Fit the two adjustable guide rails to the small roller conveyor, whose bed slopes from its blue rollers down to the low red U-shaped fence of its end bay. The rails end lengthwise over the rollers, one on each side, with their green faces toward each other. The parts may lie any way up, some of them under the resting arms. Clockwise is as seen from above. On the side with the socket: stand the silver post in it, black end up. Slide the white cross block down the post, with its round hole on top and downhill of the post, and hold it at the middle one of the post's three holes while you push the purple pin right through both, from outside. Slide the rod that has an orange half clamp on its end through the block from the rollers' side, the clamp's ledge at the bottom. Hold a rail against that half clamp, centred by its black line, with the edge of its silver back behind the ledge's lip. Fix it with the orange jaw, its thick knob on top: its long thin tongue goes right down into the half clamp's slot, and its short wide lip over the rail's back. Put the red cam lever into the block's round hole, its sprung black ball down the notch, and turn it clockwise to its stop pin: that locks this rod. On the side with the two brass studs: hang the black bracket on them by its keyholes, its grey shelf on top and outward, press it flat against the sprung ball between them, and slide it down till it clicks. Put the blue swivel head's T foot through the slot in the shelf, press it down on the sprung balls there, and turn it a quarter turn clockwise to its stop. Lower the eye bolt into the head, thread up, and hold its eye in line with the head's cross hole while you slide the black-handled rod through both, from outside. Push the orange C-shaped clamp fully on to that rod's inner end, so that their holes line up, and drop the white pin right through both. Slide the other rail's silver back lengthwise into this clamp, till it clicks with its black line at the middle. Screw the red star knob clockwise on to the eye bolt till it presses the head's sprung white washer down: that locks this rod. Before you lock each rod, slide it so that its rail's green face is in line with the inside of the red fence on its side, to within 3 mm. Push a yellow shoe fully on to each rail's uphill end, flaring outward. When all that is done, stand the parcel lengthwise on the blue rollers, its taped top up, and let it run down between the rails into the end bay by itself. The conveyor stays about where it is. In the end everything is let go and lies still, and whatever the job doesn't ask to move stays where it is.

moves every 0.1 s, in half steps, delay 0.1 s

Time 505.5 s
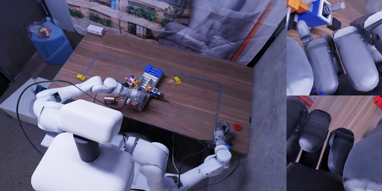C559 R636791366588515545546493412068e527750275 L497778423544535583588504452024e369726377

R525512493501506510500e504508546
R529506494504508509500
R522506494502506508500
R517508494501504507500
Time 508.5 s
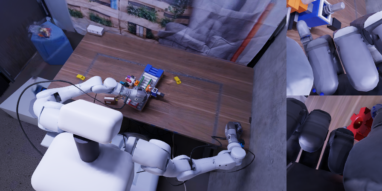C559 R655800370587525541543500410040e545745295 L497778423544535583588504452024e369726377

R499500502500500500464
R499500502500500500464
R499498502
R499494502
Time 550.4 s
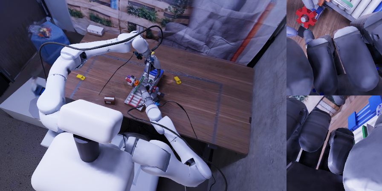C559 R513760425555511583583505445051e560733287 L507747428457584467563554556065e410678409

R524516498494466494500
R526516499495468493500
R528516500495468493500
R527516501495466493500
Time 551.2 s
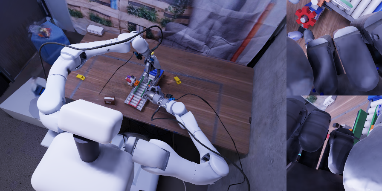C559 R513761423504511599600497496051e573716288 L507748428457584467563554556065e410678409

R518488453490518494500
R502468469488530493505
R499462490487534490505e501494494
R496460500492532486500e491530508
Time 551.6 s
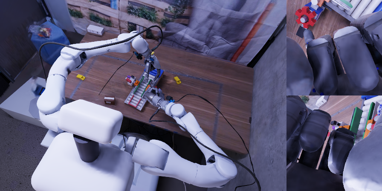C559 R514757417514518597599493487054e576707285 L507748428457584467563554556065e410678409

R497464498493530484500
R495480493494528483500
R496484491496526479500
R490502481498522476505
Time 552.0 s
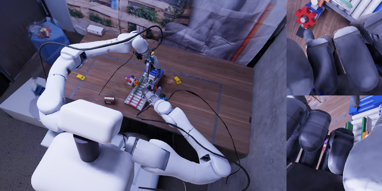C559 R514750417535518592593482469055e574713289 L507748428457584467563554556065e410678409

R488506477502520471505
R487524470503518470500
R484534468504514468500
R482554467506510469500e474528522
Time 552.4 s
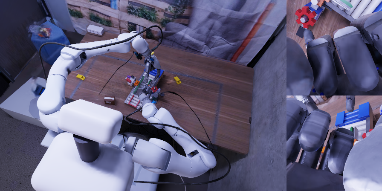C559 R513749413554503584579464451059e564728300 L507748428457584467563554556065e410678409

R479568465506506469500e485514514
R489588471506504469506
R491592479506502473506
R497582482500502479500
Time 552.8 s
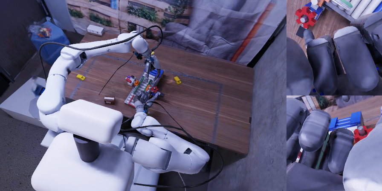C559 R511755409557485581569456443062e560733302 L507748428457584467563554556065e410678409

R504566493495502488500
R513550505497502494500e506492513
R520540509e511486513
R521536507496502495500
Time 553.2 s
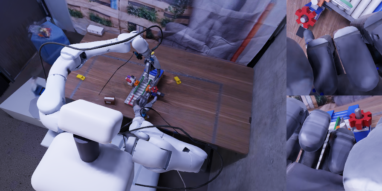C559 R510766409556478580565452441064e559734304 L507748428457584467563554556065e410678409

R518532505
R517530503
R515528502498502496500
R515528502
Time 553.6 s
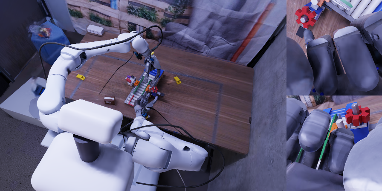C559 R511769411556478580565452441064e559733305 L507748428457584467563554556065e410678409

R515530502
R513524501
R513518498
R512516495
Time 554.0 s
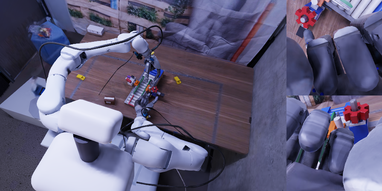C559 R512771412556477580565452441064e559733305 L507748428457584467563554556065e410678409

R512516495
R512516495
R512516495
R512516495
R509512496
R506508497
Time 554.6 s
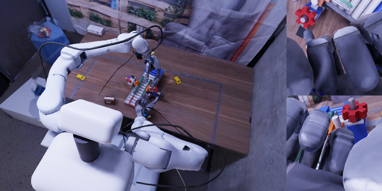C559 R512772412556478580564451441064e559733305 L507748428457584467563554556065e410678409

R504506498
R503502499
hold
hold
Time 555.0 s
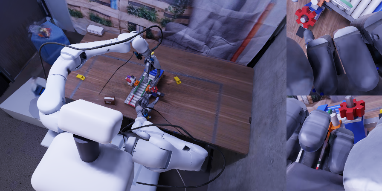C559 R513773412556478580564450441064e560733305 L507747428457584467563554556065e411679409

hold
L519494488499498495500
L536488477496498491500
L550482464495498488500
L559480458494496487500
L548484465494498490500
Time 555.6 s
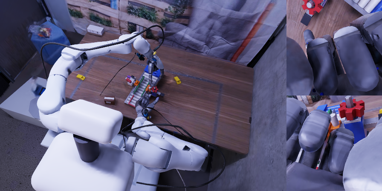C559 R513773412557478580564450441064e560733305 L513746425463586465565552556065e411679409

L548486465496498491493
L556484463495496488493
L561480454495496485500
L561480454495496485500
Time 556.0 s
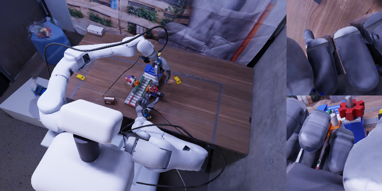C559 R513773412557478580564450441064e560733305 L523742418471587460567548557060e414680409

L561482454494494487500
L560482456494494487500
L561482454495492488500
L563482453495490488500
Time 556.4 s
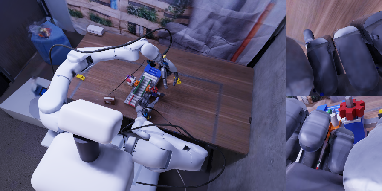C559 R513773412557478580564450441064e560733305 L536738410483588455568543559060e418683408

L562482452495490488500
L562486452497482489500
L563486451498476492500
L547490453499484495500
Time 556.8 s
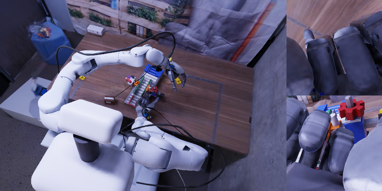C559 R513773412557478580564450441064e560733305 L547735405494588452564540566060e422685407

L530494467504480498500
L519498483509470500500
L498502492515470506500
L481504501518474508500
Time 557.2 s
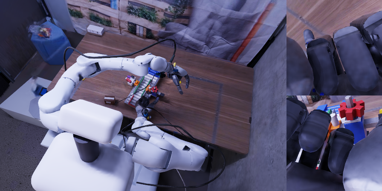C559 R513773412557478580564450441064e560733305 L553734400505590456549536580060e429687405

L469508514519478511500
L465512517519480511500
L470512515516486509500
L477510508511492509500
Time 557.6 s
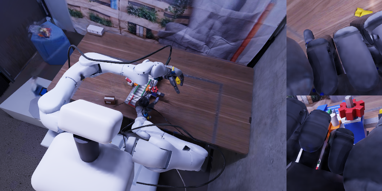C559 R513773412557478580564450441064e560733305 L548736404506594467533529590060e432685404

L477512512511492509500
L476508518515492506500
L470506533521490507500
L462510538522488510500
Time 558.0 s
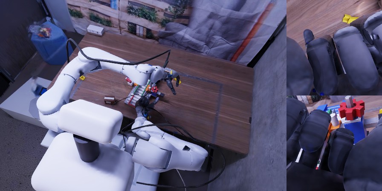C559 R513773412557478580564450441064e560733305 L542740406502597475525524594060e433675404

L454520540523488513500
L450524543523488513500
L468516528516494509500
L469518526516494509500
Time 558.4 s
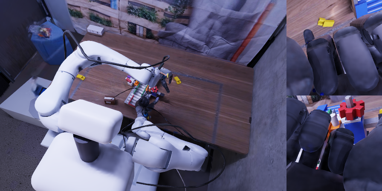C559 R513773412557478580564450441064e560733305 L534744412497599486515514598060e435665403

L456528528516492512500e513476489
L459528527515494511500
L459526532517494510500
L452534532518492513500e517494491
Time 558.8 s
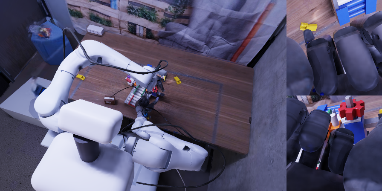C559 R513773412557478580564450441064e560733305 L525749418490599497509504600060e437662402

L456534525515494513500e519488488
L465534526516496509500
L471538523512496507500
L471546514509494508500e536462470
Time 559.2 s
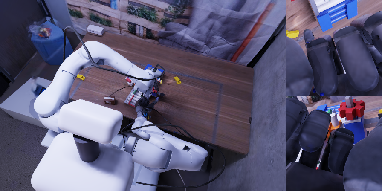C559 R513773412557478580564450441064e560733305 L517756423483598507505494600060e440661400

L482530508506498506500e538446466
L492512518510502503500
L496516511
L498526499e522490482
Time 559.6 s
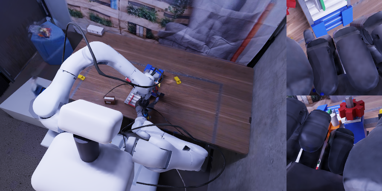C559 R513773412557478580564450441064e560733305 L514762425481598510503490599060e444656396

L498524499e525482477
L497514505
L497512505
L499516502e520490481
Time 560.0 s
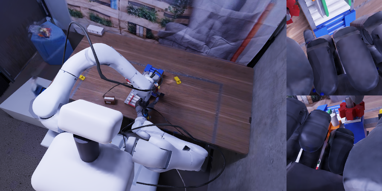C559 R513773412557478580564450441064e560733305 L514765425481598510503490599060e447655394

L500518500e524488479
L498508503
L498502503
hold
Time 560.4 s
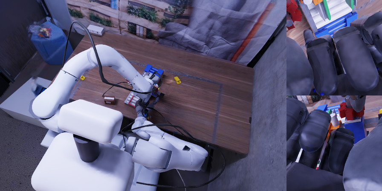C559 R513773412557478580564450441064e560733305 L514768425481598510503490599060e450654391

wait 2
L500512500502500501495
L502520501502500501495
L502524501
L502520501
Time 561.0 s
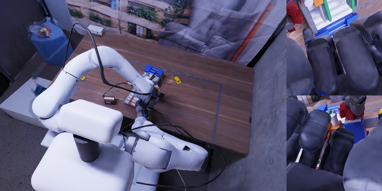C559 R513773412557478580564450441064e560733305 L514770425480597511503489599055e451656391

L500512500
L499506497
Le504492493
L504502500500502500486e508492491
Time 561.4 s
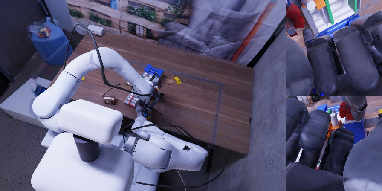C559 R513773412557478580564450441064e560733305 L514772425480597511503489599055e451657391

L508498502500502500486
L506498501500500500460
L503498499500500500461
L501500498500500500471
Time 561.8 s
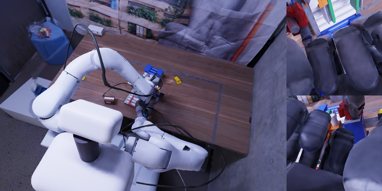C559 R513773412557478580564450441064e560733305 L515772426480597511503490599032e452656390

L501500498500500500471
L501500498500502500471
L502500501501518503490
L500500500502534504490
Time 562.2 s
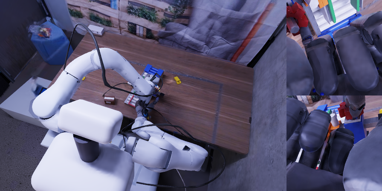C559 R513773412557478580564450441064e560733305 L515772425480597511506490599032e452656390

L494500503502538504490
L491500504502538504490e461480524
L491498504502538504490e458482525
L491500504501536503490
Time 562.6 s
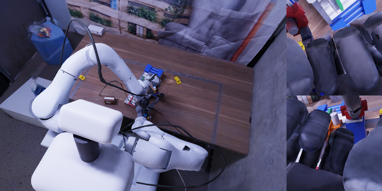C559 R513773412557478580564450441064e560733305 L516773425482597519534488593032e447652393

L493500505502536504490
L493498505502538504490
L493498505502540504490
L493498508502538504490
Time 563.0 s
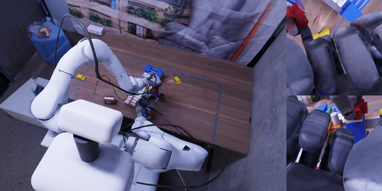C559 R513773412557478580564450441064e560733305 L516773425486596524559488580032e442647394

L493498508504538505490e477486508
L495498509504538505490e477492508
L496498507501536503490
L498498508502538504490
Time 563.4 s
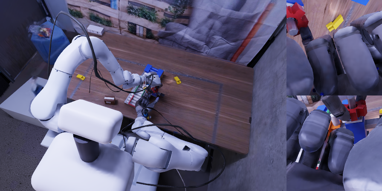C559 R513773412557478580564450441064e560733305 L516773425491595530580489560031e438644395

L498498508503538502490
L500498509503538502490
L501498507503538502490e479514516
L501498505503538502490e477520519
